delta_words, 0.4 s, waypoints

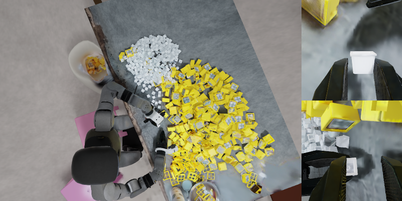R 68 1008 -96, 15 49 86, 16 84 -51, 25. L 38 1018 -48, 44 66 -61, -69 -20 -70, 17. Camera 1062, 0 100 9, 100 0 0

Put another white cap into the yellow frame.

R right 2 up 2 away 6 tipaway 1 ccw 1 tipleft 1 close 1 L right 11 near 9 tipnear 1 cw 9 tipright 3 close 14
